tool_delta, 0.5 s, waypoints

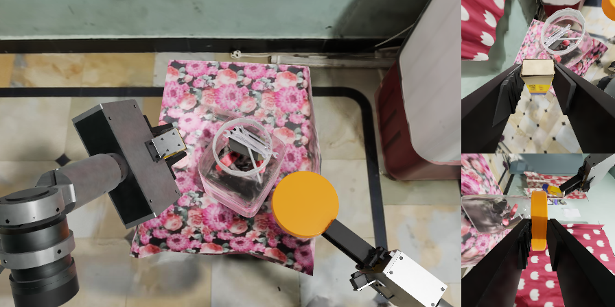R 155 680 83, -77 0 64, -1 -100 0, 19. L -110 571 203, 22 85 48, 41 37 -83, 37. Camera 917, -3 95 31, 100 3 0

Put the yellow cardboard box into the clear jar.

R500501501500500500481 L597513531497501433497
